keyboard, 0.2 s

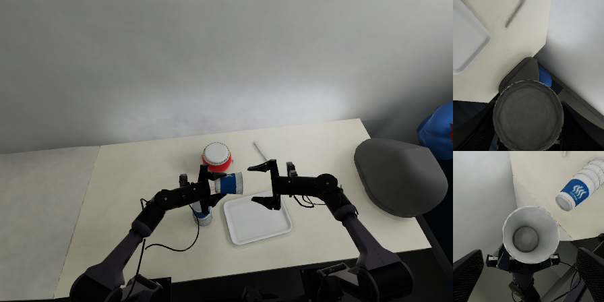R 78 740 375, -89 38 25, 13 74 -66, 99. L -29 760 384, 75 45 48, 1 -73 68, 62. Camera 1067, -1 83 56, 100 2 0

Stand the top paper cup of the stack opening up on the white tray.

R> d1 w1 L> d1 x10
